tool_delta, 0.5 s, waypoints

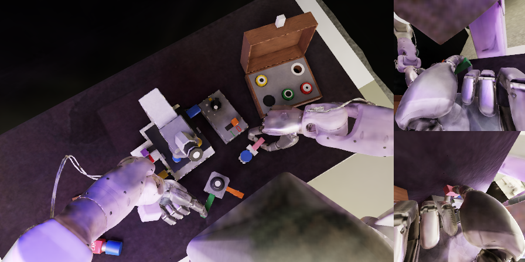R 187 924 154, -30 90 -30, 71 0 -71, 13, tips -52 -84 193, -47 -102 193, -28 -76 100, -9 -79 93, 10 -87 83. L 19 867 -49, 79 5 -62, -13 99 -7, 20, tips -47 82 195, -47 111 195, -23 75 103, -3 77 97, 16 85 87. Camera 952, 0 98 20, 100 0 0

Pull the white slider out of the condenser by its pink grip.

R502501503501501500487t500500500i500500500 L500500500500500500485t500500500i500500500
